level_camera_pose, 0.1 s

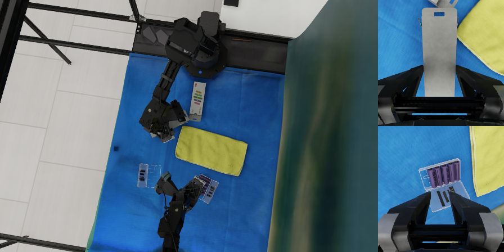R 17 1209 -35, 26 94 22, 52 -33 79, 30. L -94 1242 244, 28 95 17, 42 4 -90, 54. Camera 1302, 0 98 18, 100 0 0
R504802241526594522552467579030 L476811311528595517542504410054

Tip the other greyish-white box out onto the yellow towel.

R502797241519594527573468560030 L483809311530595505510503401043
